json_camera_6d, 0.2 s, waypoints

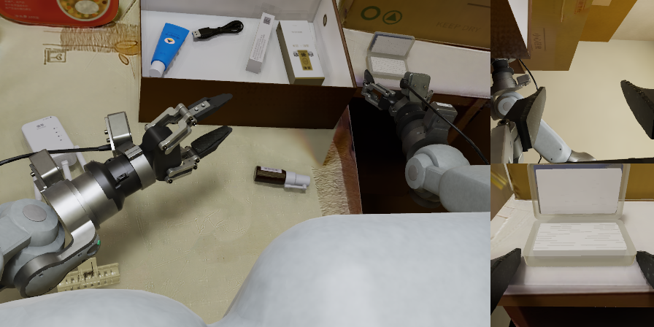R 289 -181 1228, -9 -64 76, 98 9 19, 96. L -25 -63 787, 80 -50 33, 2 -54 -84, 65. Camera 829, 20 -51 -84
{"right": {"position": [0.289, -0.181, 1.228], "rotation": [0.191, -0.765, -0.615, 0.977, 0.089, 0.193], "gripper": 0.096}, "left": {"position": [-0.025, -0.063, 0.787], "rotation": [-0.602, -0.680, 0.418, 0.019, -0.536, -0.844], "gripper": 0.065}}

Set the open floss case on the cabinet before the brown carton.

{"right": {"position": [0.289, -0.181, 1.228], "rotation": [0.190, -0.765, -0.615, 0.977, 0.088, 0.192], "gripper": 0.100}, "left": {"position": [-0.025, -0.063, 0.787], "rotation": [-0.602, -0.681, 0.418, 0.019, -0.536, -0.844], "gripper": 0.067}}
